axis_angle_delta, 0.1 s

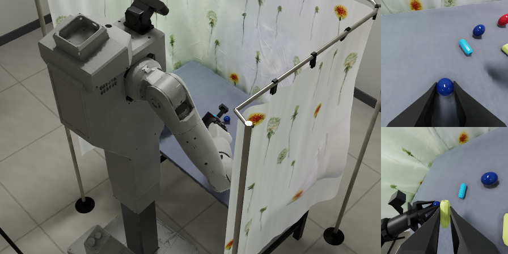R 501 -4 90, 52 72 -45, 36 -67 -65, 19. L 488 114 25, 71 -23 -67, -31 -95 0, 33. Base. Head 0 57. Camera -998 -1181 1989, 53 45 -72, 65 -76 0

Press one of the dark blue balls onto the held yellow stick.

right gripper: 0.3
left position: 0.0 -0.1 0.2; rotation: -0.49 -0.65 0.58 0.1; gripper: 1.8
base: 0.0 0.0 0.0
